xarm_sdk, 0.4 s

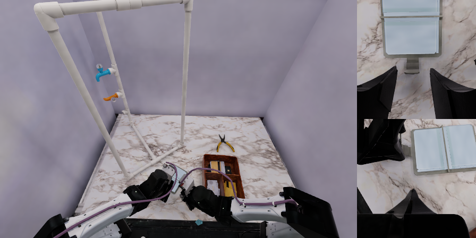R 166 49 65, 51 71 -49, 81 -58 0, 0. L 201 136 52, 58 -37 -72, -53 -85 1, 46. Camera -85 68 834, 71 0 -71, 2 -100 1
right.set_servo_cartesian([165.5, 49.1, 64.9, 179.9, -60.4, 54.6])
right.set_gripper_position(0)
left.set_servo_cartesian([201.4, 135.5, 52.4, 179.5, -43.6, -31.9])
left.set_gripper_position(443)

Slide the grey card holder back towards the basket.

right.set_servo_cartesian([165.4, 48.9, 64.6, 179.8, -60.4, 54.6])
left.set_servo_cartesian([202.4, 138.1, 46.8, 180.0, -45.0, -32.3])
left.set_gripper_position(440)
